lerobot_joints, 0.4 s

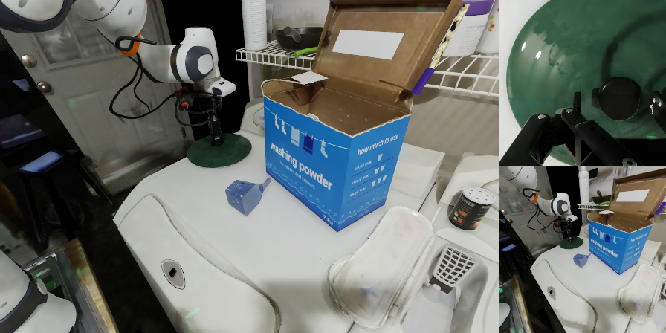R joints 0 28 20 -103 -13 129 53, 615 202 48, -2 1 -100, 45 90 0, 69. Camera 200 -465 454, 53 63 -57, 73 -68 -7
{"j1.pos": 0.3, "j2.pos": 28.4, "j3.pos": 19.6, "j4.pos": -103.1, "j5.pos": -12.9, "j6.pos": 128.8, "j7.pos": 53.4, "grip.pos": 79}

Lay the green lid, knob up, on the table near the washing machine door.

{"j1.pos": 1.5, "j2.pos": 30.7, "j3.pos": 18.5, "j4.pos": -102.8, "j5.pos": -14.7, "j6.pos": 132.0, "j7.pos": 55.1, "grip.pos": 80}
